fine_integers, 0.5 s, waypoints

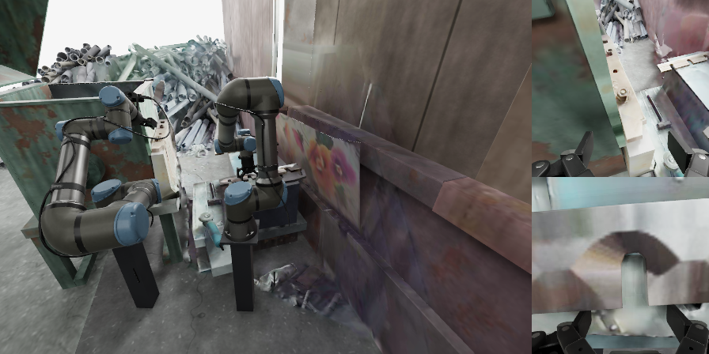R 428 -284 13, -10 -10 -99, 29 -95 7, 88. L 259 198 406, 80 15 -59, 11 -99 -10, 87. Camera -829 -426 742, 88 3 -48, 4 -100 0
42829,-28423,1303,30162,4462,-1706,8760,25943,19799,40582,-26782,-749,-13490,8721

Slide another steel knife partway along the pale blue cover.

45072,-27181,1326,30375,3135,-1927,8760,25943,19799,40584,-26782,-749,-13490,8723
